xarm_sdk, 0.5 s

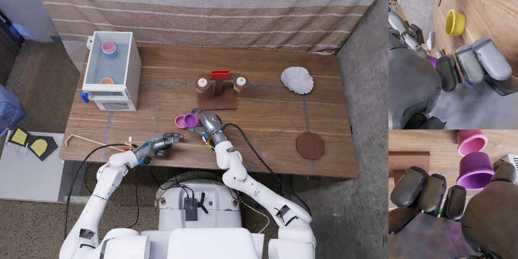R 528 56 133, 23 61 -76, -95 29 -5, 64, tips -57 -128 234, -59 -205 235, -22 -142 136, 2 -144 130, 17 -149 127. L 433 109 138, -16 -98 14, 51 -20 -84, 69, tips -80 131 216, -81 211 217, -40 149 120, -16 154 117, 1 158 112. Camera 50 49 1221, 38 0 -93, 2 -100 1
right.set_servo_cartesian([527.6, 56.1, 132.9, -176.0, 40.2, -104.6])
right.set_gripper_position(576)
right.move_thumb(-56.5, -128.0, 234.3)
right.move_index(-58.6, -205.2, 235.0)
right.move_middle(-21.9, -142.0, 136.0)
right.move_ring(1.7, -144.1, 130.4)
right.move_little(17.3, -148.7, 126.6)
left.set_servo_cartesian([433.4, 108.6, 137.8, -80.6, 31.8, 175.8])
left.set_gripper_position(616)
left.move_thumb(-80.2, 130.5, 215.7)
left.move_index(-81.2, 211.1, 216.6)
left.move_middle(-39.8, 149.5, 119.6)
left.move_ring(-15.6, 153.9, 116.8)
left.move_little(1.0, 157.6, 111.9)

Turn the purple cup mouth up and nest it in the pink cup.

right.set_servo_cartesian([561.0, 88.8, 107.9, -178.5, 28.5, -103.1])
right.set_gripper_position(413)
left.set_servo_cartesian([428.1, 127.8, 132.0, -94.0, 39.7, 166.5])
left.set_gripper_position(607)
left.move_thumb(-80.4, 129.8, 215.6)
left.move_index(-80.9, 210.2, 216.7)
